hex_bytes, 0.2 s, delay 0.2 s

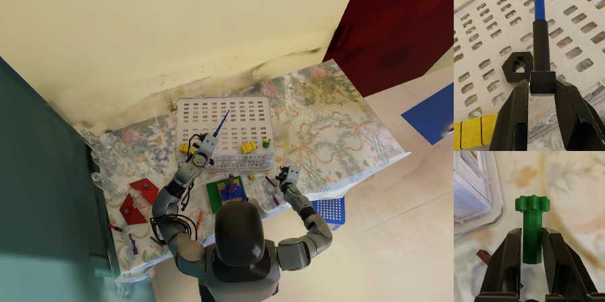R 254 1115 409, -2 67 74, 94 26 -21, 15. L -67 928 464, 21 60 77, 86 26 -44, 20. Camera 1163, 0 90 43, 100 0 0

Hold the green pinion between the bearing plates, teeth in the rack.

7E77EA7BE84181C754FFF7D57897DE857848880FFF
